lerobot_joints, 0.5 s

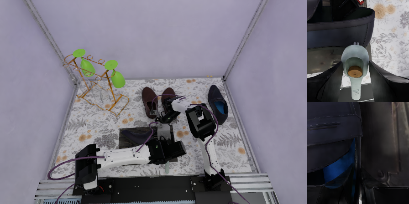R joints 24 133 92 -64 -58 -42, 266 -44 41, -47 71 -52, 61 -17 -78, 9. L joints -78 102 83 -47 -38 -69, 166 -74 137, 67 -17 -72, -7 -98 16, 42. Camera -123 -7 973, 56 -1 -83, -2 -100 0
{"right_j1.pos": 24.0, "right_j2.pos": 132.9, "right_j3.pos": 92.0, "right_j4.pos": -64.5, "right_j5.pos": -57.9, "right_j6.pos": -42.5, "right_grip.pos": 10, "left_j1.pos": -77.6, "left_j2.pos": 102.0, "left_j3.pos": 82.8, "left_j4.pos": -46.7, "left_j5.pos": -37.6, "left_j6.pos": -69.0, "left_grip.pos": 47}

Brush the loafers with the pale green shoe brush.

{"right_j1.pos": 24.3, "right_j2.pos": 132.7, "right_j3.pos": 91.7, "right_j4.pos": -65.0, "right_j5.pos": -55.6, "right_j6.pos": -42.0, "right_grip.pos": 0, "left_j1.pos": -79.9, "left_j2.pos": 107.8, "left_j3.pos": 89.0, "left_j4.pos": -48.9, "left_j5.pos": -43.8, "left_j6.pos": -73.1, "left_grip.pos": 0}
